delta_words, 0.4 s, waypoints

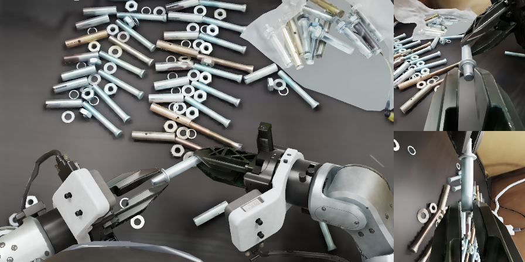R 9 670 185, -88 35 33, -13 -83 54, 10. L -46 663 157, 83 21 51, 53 -1 -85, 12. Camera 759, 0 95 31, 100 0 0

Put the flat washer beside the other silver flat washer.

R right 0 tipaway 0 close 10 L left 3 up 2 near 3 tipaway 0 close 7
